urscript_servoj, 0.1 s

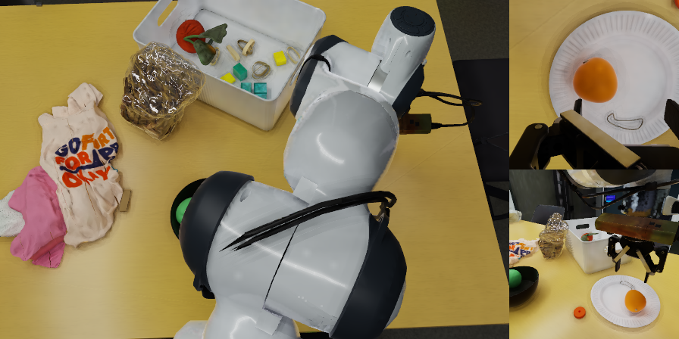R joints -19 4 -15 -126 3 131 -29, 450 -307 124, 1 0 -100, 14 99 0, 80. Camera -2 -5 1014, 40 -5 -92, -14 -99 0
servoj([-0.3388, 0.0767, -0.2668, -2.1931, 0.0597, 2.2844, -0.5130])
rq_move(21)

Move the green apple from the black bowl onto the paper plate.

servoj([-0.2808, -0.1554, -0.2145, -2.3717, -0.0170, 2.2264, -0.6739])
rq_move(20)
